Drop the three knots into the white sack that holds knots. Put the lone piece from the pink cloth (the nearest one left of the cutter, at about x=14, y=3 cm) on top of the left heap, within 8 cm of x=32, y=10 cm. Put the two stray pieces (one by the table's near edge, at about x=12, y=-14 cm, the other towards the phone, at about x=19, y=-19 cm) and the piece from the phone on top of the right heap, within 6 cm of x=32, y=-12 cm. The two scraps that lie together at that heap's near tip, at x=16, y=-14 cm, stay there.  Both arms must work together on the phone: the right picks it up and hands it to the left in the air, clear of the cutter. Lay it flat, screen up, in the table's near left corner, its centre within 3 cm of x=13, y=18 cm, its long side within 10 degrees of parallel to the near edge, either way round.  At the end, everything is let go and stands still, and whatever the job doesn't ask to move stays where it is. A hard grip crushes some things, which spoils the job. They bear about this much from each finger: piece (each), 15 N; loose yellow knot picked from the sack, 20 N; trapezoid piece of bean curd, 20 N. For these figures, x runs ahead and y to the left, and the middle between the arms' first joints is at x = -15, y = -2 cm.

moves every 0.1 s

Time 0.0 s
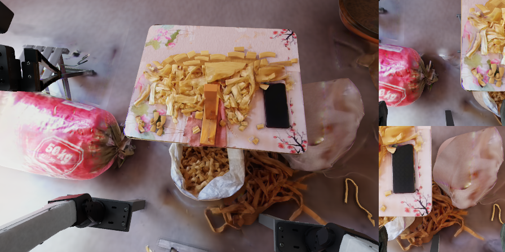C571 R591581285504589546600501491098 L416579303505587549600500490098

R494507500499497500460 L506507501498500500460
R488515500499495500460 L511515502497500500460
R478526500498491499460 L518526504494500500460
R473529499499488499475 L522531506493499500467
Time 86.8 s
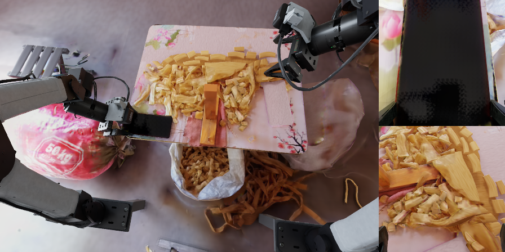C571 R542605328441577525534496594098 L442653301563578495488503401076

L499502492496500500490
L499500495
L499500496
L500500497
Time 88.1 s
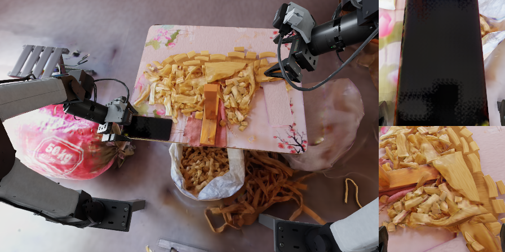C571 R542605328441577525534496594098 L441653299563577493489500401097

hold
L498495501503499501500
L497490502505499501500
L493478503510497502500
L489465506515496502500
L482450507516496502500
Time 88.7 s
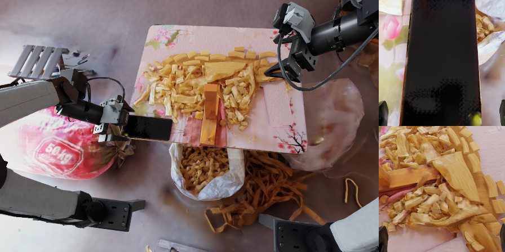C571 R542605328440576525534496594098 L439647299563578501492508401097

L477443507514497502500
L474441505508499502500
L474439505505501501500
L479448501
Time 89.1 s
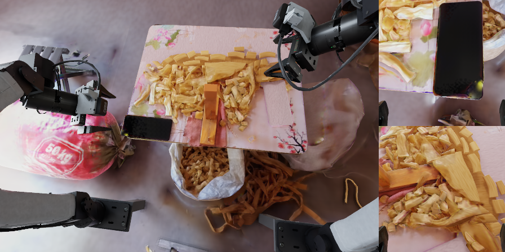C571 R542605328440576525534496594098 L431630303561578511495518402097

L485459495
L494476491
L498486492
L499492495
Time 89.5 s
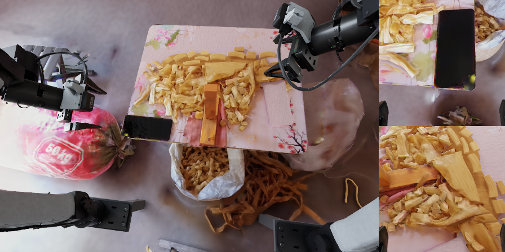C571 R542605328440576525534496594098 L429624302562578509494516401097

L498493499
L497493501
L497493502503500502500
L497494503503500502500
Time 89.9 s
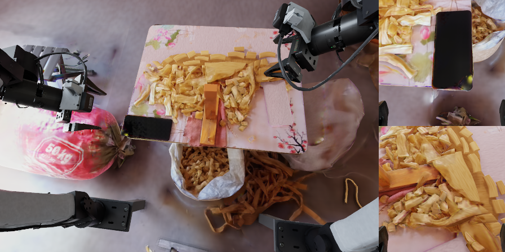C571 R542605328440576524534496594098 L429623301563577508493515401097

L498495503502500502500
L498496501
L499498500
hold
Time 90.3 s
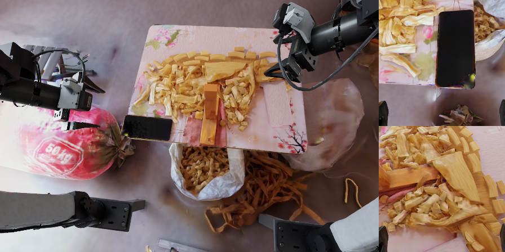C571 R542605328440577524534496594098 L428622302562578509493517402097

hold
hold
hold
hold
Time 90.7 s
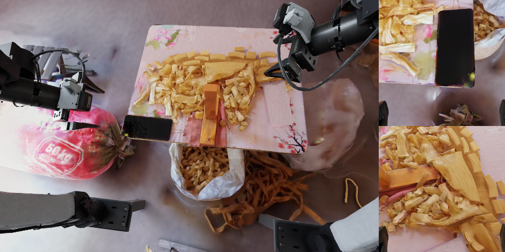C571 R542605328440577524534496594098 L428622301561578509493517402097

hold
hold
hold
hold
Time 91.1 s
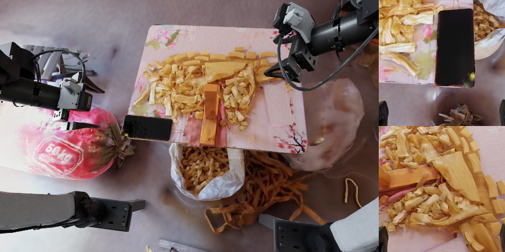C571 R542605328440577524534496594098 L428622301561578509493517402097

hold
hold
hold
hold
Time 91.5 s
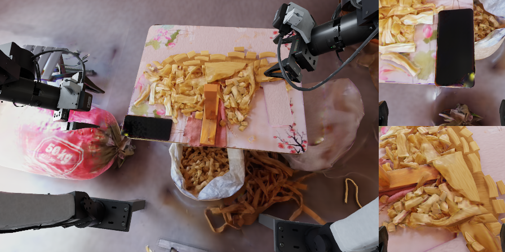C571 R542605328440577524534496594098 L428622301561578509493517402097

hold
hold
hold
hold
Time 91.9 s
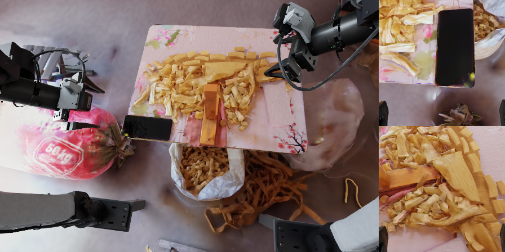C571 R542605328440577524534496594098 L428622301561578509493517402097

done
